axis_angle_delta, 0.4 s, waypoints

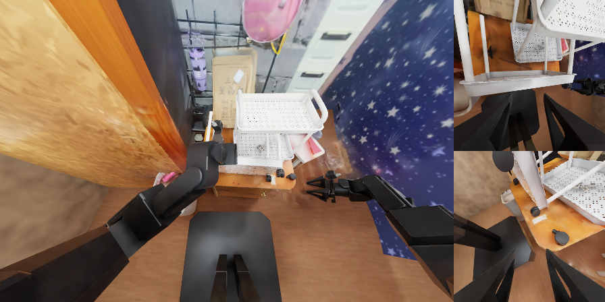R 370 -372 105, 21 79 -57, 87 -42 -27, 50. L 439 16 303, 41 -38 -83, -13 -92 36, 54. Base. Camera 217 24 720, 50 0 -87, 0 -100 0

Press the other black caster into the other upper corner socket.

right position: 3.8 -0.6 -1.4; rotation: -0.42 -0.37 0.83 16.9; gripper: 5.0
left position: 0.3 0.2 0.3; rotation: 0.30 -0.85 0.44 1.3; gripper: 5.3
base: 0.0 0.0 0.0
